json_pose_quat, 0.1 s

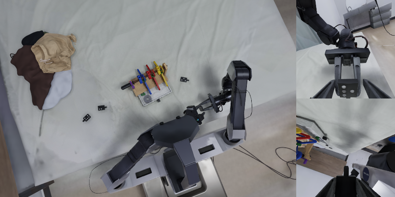R 180 -255 131, -3 97 -23, -94 -10 -32, 29. L 168 -243 156, 25 -83 -50, -94 -9 -32, 46. Camera 173 82 1302, 14 -5 -99, -34 -94 0
{"right": {"position": [0.180, -0.255, 0.131], "rotation": [0.501, -0.645, 0.446, 0.366], "gripper": 0.029}, "left": {"position": [0.168, -0.243, 0.156], "rotation": [0.218, 0.586, -0.637, 0.451], "gripper": 0.046}}

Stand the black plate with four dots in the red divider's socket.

{"right": {"rotation": [0.501, -0.645, 0.445, 0.366], "gripper": 0.000}, "left": {"position": [0.170, -0.242, 0.155], "rotation": [0.218, 0.586, -0.636, 0.451], "gripper": 0.001}}
